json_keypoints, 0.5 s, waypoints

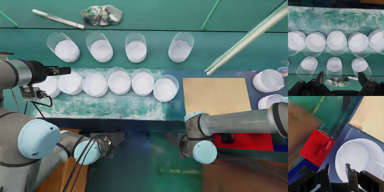R 196 -935 121, -1 0 -100, 87 50 -1, 44. L 368 368 429, 48 0 -88, 0 100 0, 88. Camera 140 8 910, 23 0 -97, 0 -100 0
{"right": {"points": [197.1, -935.1, 241.4, 168.6, -951.1, 121.6, 224.0, -919.1, 121.3]}, "left": {"points": [310.5, 367.1, 534.2, 367.5, 421.4, 428.8, 367.8, 313.8, 428.5]}}

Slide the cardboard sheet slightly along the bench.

{"right": {"points": [196.8, -763.1, 239.9, 172.6, -773.1, 118.5, 233.4, -753.9, 121.6]}}
